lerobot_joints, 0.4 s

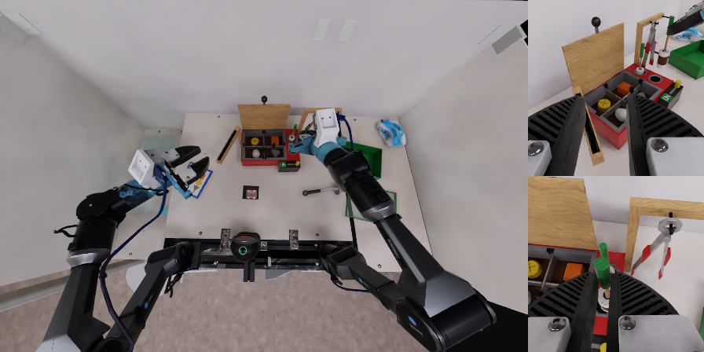R joints 21 80 -64 -17 31 23, 403 -161 219, 74 15 -65, 18 -98 -2, 9. L joints 17 60 -39 -80 60 101, 295 164 267, 67 -69 -28, -71 -70 -1, 32. Camera 115 -16 691, 28 -1 -96, 2 -100 1
{"right_j1.pos": 21.0, "right_j2.pos": 80.0, "right_j3.pos": -64.0, "right_j4.pos": -16.6, "right_j5.pos": 30.7, "right_j6.pos": 23.3, "right_grip.pos": 9, "left_j1.pos": 16.9, "left_j2.pos": 59.5, "left_j3.pos": -39.0, "left_j4.pos": -80.1, "left_j5.pos": 60.3, "left_j6.pos": 100.9, "left_grip.pos": 34}

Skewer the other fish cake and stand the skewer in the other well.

{"right_j1.pos": 24.4, "right_j2.pos": 82.6, "right_j3.pos": -63.8, "right_j4.pos": -23.4, "right_j5.pos": 29.6, "right_j6.pos": 31.2, "right_grip.pos": 0, "left_j1.pos": 16.9, "left_j2.pos": 59.5, "left_j3.pos": -39.0, "left_j4.pos": -80.1, "left_j5.pos": 60.3, "left_j6.pos": 100.9, "left_grip.pos": 34}
